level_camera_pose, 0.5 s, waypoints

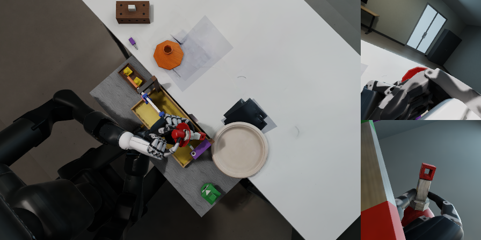R 35 846 36, 71 -59 -38, 41 -9 91, 17, tips -10 89 177, -15 128 188, -23 87 125, -40 84 125, -57 84 116. L -9 804 38, 90 3 44, 39 -51 -77, 27, tips 21 95 169, 22 148 174, 26 104 118, 46 107 114, 62 108 107. Camera 1102, 0 100 10, 100 0 0
R509711259571441462541491591017t500500500i500500500m500500500r500500500l500500500 L498701259590503544539449423027t500500500i500500500m500500500r500500500l500500500

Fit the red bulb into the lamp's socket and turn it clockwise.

R509711259571441462541490591000t499498500 L498701260597494524521470407000
